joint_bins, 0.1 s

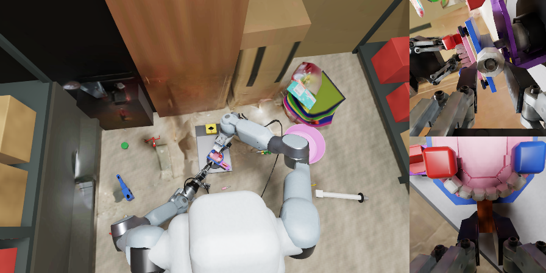R joints -5 70 -64 57 -14 10 -62, 460 -81 89, -13 12 -98, 66 75 0, 13. L joints 54 -61 45 -62 69 24 -37, 382 -8 99, 74 -65 -17, 10 36 -93, 26. Camera 51 38 1493, 34 -2 -94, -11 -99 -1

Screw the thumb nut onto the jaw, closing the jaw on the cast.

128 128 128 128 128 128 128 0 130 128 124 127 146 134 136 30
